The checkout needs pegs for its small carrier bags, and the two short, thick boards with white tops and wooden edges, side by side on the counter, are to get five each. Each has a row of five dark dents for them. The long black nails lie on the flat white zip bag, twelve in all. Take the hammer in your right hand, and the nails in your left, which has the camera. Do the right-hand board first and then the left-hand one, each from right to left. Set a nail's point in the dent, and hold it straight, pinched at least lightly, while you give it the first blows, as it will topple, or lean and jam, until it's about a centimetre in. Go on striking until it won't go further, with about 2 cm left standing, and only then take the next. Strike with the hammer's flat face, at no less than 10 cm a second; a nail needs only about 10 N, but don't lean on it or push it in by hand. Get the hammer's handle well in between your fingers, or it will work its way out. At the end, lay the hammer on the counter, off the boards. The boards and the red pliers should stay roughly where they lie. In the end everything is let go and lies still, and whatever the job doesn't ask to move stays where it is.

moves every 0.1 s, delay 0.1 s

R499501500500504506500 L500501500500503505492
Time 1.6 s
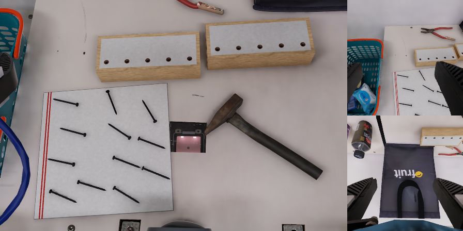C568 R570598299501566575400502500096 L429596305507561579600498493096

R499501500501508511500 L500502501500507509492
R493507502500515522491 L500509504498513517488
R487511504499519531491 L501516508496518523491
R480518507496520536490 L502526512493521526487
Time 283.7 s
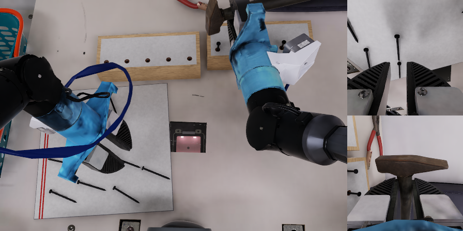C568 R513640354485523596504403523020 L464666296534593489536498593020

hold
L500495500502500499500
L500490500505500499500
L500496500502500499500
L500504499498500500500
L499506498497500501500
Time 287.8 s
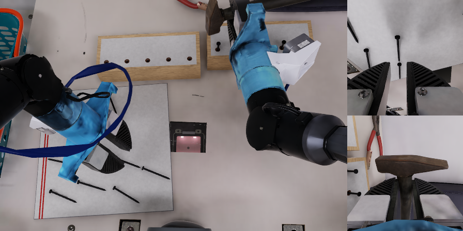C568 R513640354485523596504403523020 L464666296534593488535499594020

hold
L500495500503500499500
L500489500505500499500
L500495499502500499500
L500504498498500500500
L499506498497500501500
L499505498
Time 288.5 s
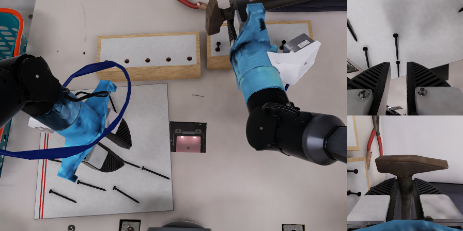C568 R513640354485523596504403523020 L464665296534593490535497594020

L500502499
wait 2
L500495500503500499500
L500489500505501499500
L500496499502501499500
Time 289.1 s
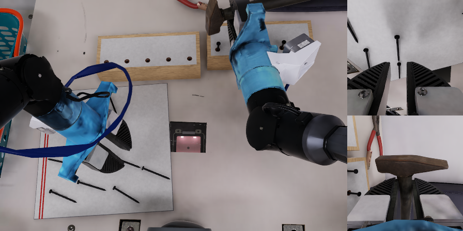C568 R513640354485523596504403523020 L464665296534593489535498594020

L500504498498500500500
L500506498497500501500
L500504498
hold
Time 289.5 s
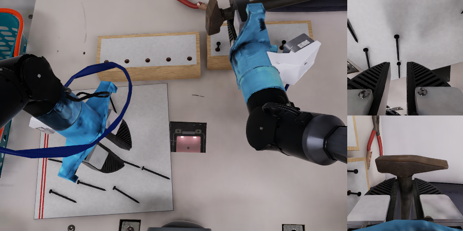C568 R513640354485523596504403523020 L464666296534593489535498594020

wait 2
L500495499503501499500
L500490500505501499500
L500496500502500499500
L500504498498500501500
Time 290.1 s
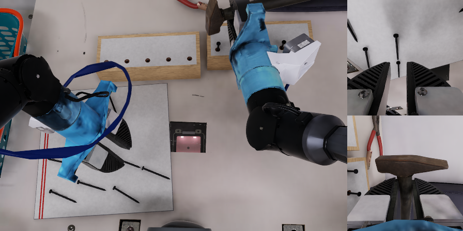C568 R513640354485523596504403523020 L464665296534593490535497593020

L499506498497500501500
L499504499
hold
hold
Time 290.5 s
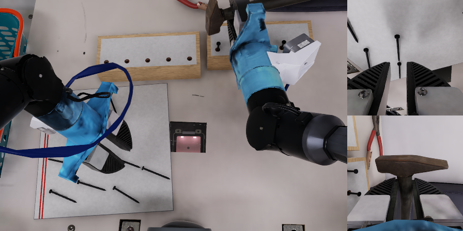C568 R513640354485523596504403523020 L464666296534593488536499593020

hold
L499495500503500499500
L499489500505500498500
L500496500502500499500
L500505498498500501500
L499506498497500501500
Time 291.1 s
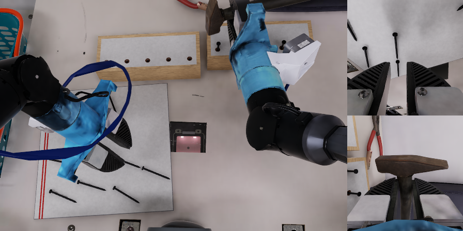C568 R513640354485523596504403523020 L464664296534593490536496593020

L499504498
hold
hold
hold
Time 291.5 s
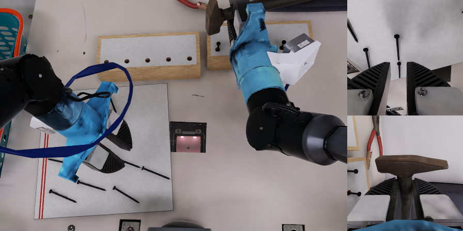C568 R513640354485523596504403523020 L464666296534593489536498593020

L499495500502500499500
L500490500505500499500
L500496500502500499500
L499504499498500501500
L499506498497500501500
L499505498
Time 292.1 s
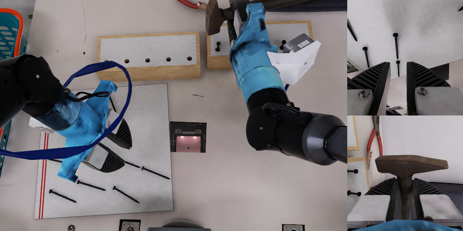C568 R513640354485523596504403523020 L464665296534593490536497593020

hold
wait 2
L500495500502500499500
L500490500505500499500
L500496500502500499500
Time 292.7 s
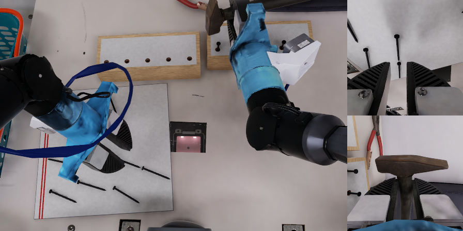C568 R513640354485523596504403523020 L464665296534593489536498593020

L500504499498500500500
L499506498497500501500
L500504498
hold
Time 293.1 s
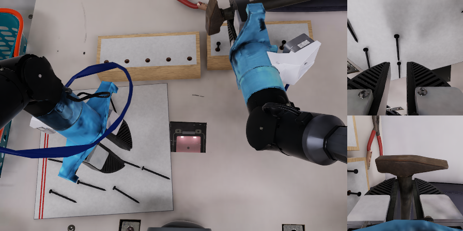C568 R513640354485523596504403523020 L464666296534593489536498593020

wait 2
L500495500502500499500
L500490500505500498500
L500496500502500499500
L500504499498500501500
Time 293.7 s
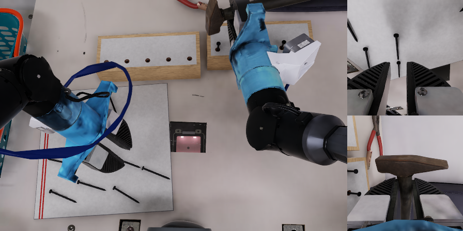C568 R513640354485523596504403523020 L464665296534593490536497593020

L500505498497500501500
L500504499
hold
hold
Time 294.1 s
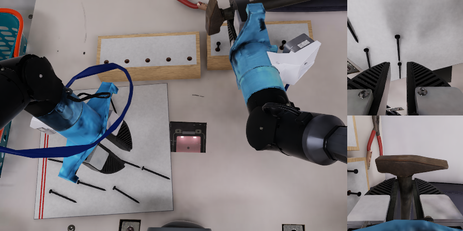C568 R513640354485523596504403523020 L464666295534593488536499593020

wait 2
L500494501503500499500
L500489501506500498500
L500495501503500499500
L500504499498500500500
L500506498497500501500
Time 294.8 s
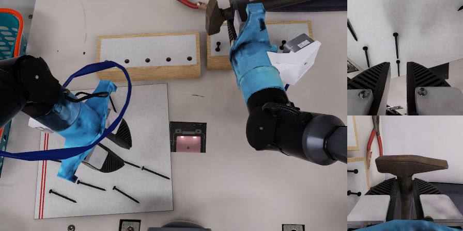C568 R513640354485523596504403523020 L464664296534593491536496593020

L500504499
hold
hold
hold
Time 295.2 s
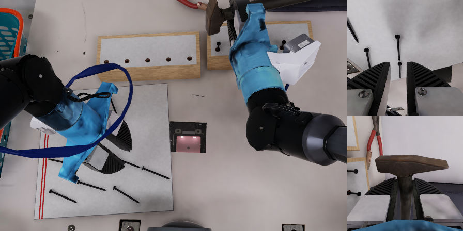C568 R513640354485523596504403523020 L464666295534593488536499593020

L500494501503500499500
L500489501505500498500
L500495501502500499500
L500504499498500500500
L500505498497500501500
L500503499
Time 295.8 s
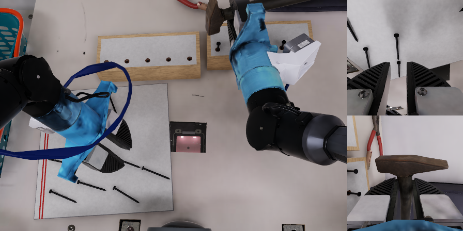C568 R513640354485523596504403523020 L464665296534593489536498593020

hold
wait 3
L500494500503500499500
L500489500505500498500
L500496499502500499500
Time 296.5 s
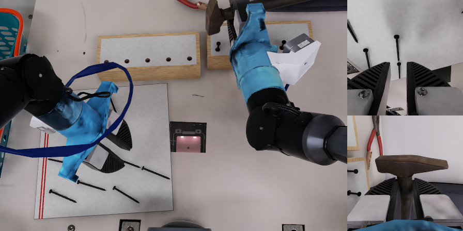C568 R513640354485523596504403523020 L464665296534593489536498593020

L500505498497500500500
L500506497497500501500
L500504498
hold
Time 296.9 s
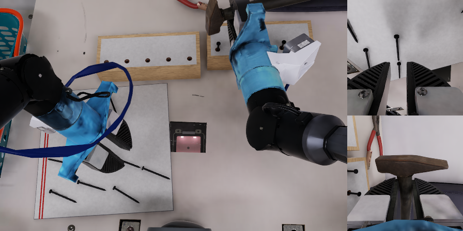C568 R513640354485523596504403523020 L464666296534593489536498593020

hold
L500495500502500499500
L500490500505500498500
L500496500502500499500
L500504498498500500500
L500506498497500501500
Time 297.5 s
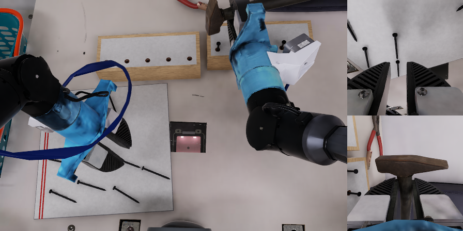C568 R513640354485523596504403523020 L464664296534594491536496593020

L500505498
L501502499
hold
hold
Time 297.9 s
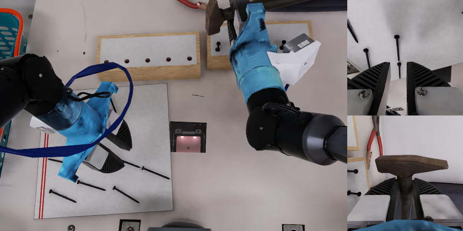C568 R513640354485523596504403523020 L464666296534593488536499593020

L500495500502500499500
L500489500505500498500
L500496500502500499500
L500504499498500500500
L500506498497500500500
L500504498
